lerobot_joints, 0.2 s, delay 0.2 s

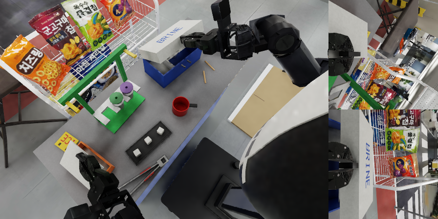R joints 12 -20 -8 -143 -53 62 -41, 470 -277 207, 86 -12 -50, -13 -99 1, 12. L joints 24 15 11 -113 52 16 -3, 472 309 113, 96 -11 -26, 5 -85 53, 10. Camera 197 207 704, 26 -33 -91, -79 -62 0
{"right_j1.pos": 11.5, "right_j2.pos": -20.3, "right_j3.pos": -7.9, "right_j4.pos": -142.5, "right_j5.pos": -52.6, "right_j6.pos": 61.8, "right_j7.pos": -41.1, "right_grip.pos": 13, "left_j1.pos": 24.0, "left_j2.pos": 15.4, "left_j3.pos": 11.1, "left_j4.pos": -113.2, "left_j5.pos": 51.9, "left_j6.pos": 15.7, "left_j7.pos": -2.5, "left_grip.pos": 11}

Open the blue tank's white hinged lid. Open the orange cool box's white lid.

{"right_j1.pos": -14.4, "right_j2.pos": -17.2, "right_j3.pos": -12.3, "right_j4.pos": -128.2, "right_j5.pos": -76.1, "right_j6.pos": 81.2, "right_j7.pos": -60.1, "right_grip.pos": 9, "left_j1.pos": 24.0, "left_j2.pos": 18.2, "left_j3.pos": 18.5, "left_j4.pos": -107.9, "left_j5.pos": 79.4, "left_j6.pos": 19.8, "left_j7.pos": -9.4, "left_grip.pos": 7}
